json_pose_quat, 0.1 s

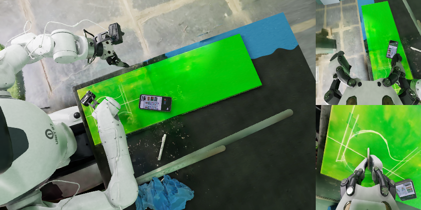R 268 91 21, -14 22 -96, 84 54 0, 4. L 456 244 273, 81 -11 -58, -14 -99 0, 120. Camera 451 -128 1162, 5 13 -99, 94 -34 1
{"right": {"position": [0.268, 0.091, 0.021], "rotation": [0.118, -0.474, -0.870, -0.065], "gripper": 0.004}, "left": {"position": [0.456, 0.244, 0.273], "rotation": [0.032, 0.886, -0.061, 0.458], "gripper": 0.120}}

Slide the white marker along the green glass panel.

{"right": {"position": [0.268, 0.092, 0.021], "rotation": [0.117, -0.474, -0.870, -0.065], "gripper": 0.022}}
